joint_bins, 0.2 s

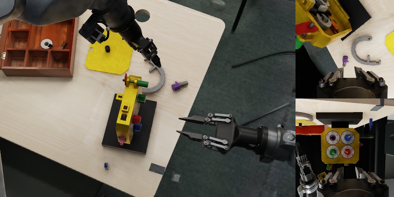R joints -18 56 -41 71 -123 -22 64, 406 75 161, -22 98 1, -98 -22 -1, 31. L joints -51 -58 131 -71 56 -32 -37, 558 207 112, 5 -47 -88, 42 81 -40, 28. Camera 108 33 1015, 35 15 -92, 40 -92 0

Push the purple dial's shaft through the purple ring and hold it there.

128 128 128 128 128 128 128 91 127 119 129 123 127 130 140 82
